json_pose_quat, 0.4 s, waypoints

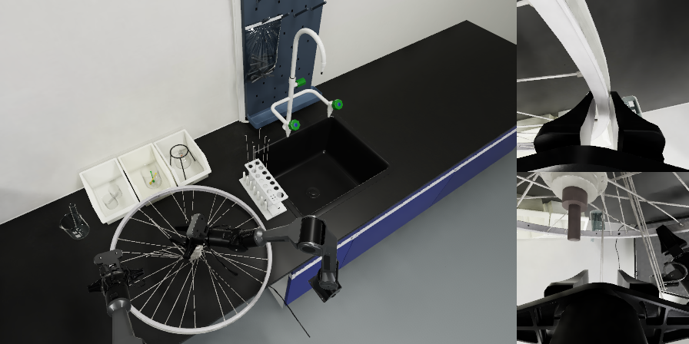R 371 69 199, 70 69 -17, -69 72 6, 41. L 377 304 133, 61 7 -79, 13 97 19, 14. Camera -236 142 1235, 51 -34 -79, -56 -83 0
{"right": {"position": [0.371, 0.069, 0.199], "rotation": [0.590, -0.266, 0.715, 0.263], "gripper": 0.041}, "left": {"position": [0.377, 0.304, 0.133], "rotation": [0.316, 0.091, 0.942, 0.069], "gripper": 0.014}}

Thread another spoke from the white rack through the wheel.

{"right": {"position": [0.347, 0.012, 0.219], "rotation": [0.631, -0.251, 0.690, 0.248], "gripper": 0.042}, "left": {"gripper": 0.009}}
